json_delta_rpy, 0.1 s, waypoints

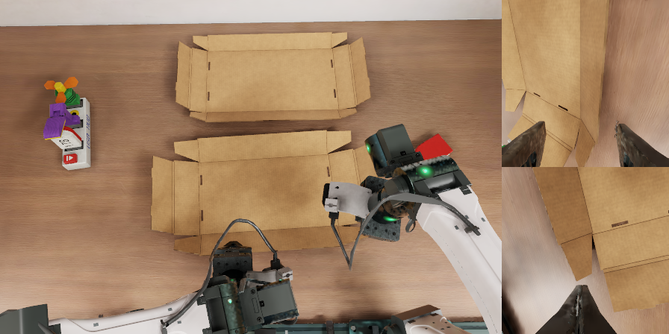R 211 -172 128, 2 13 -99, 98 -21 -1, 0. L 145 72 89, 59 4 -81, -81 -3 -59, 55. Camera 33 30 886, 35 1 -94, -1 -100 -1

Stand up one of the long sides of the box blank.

{"right": {"position": {"x": -0.8, "y": 0.7, "z": 0.5}, "rotation": {"roll": -0.6, "pitch": 0.4, "yaw": 0.4}}, "left": {"position": {"x": 2.2, "y": -0.2, "z": -28.3}, "rotation": {"roll": 1.2, "pitch": -6.4, "yaw": 0.5}, "grip": 0.41}}
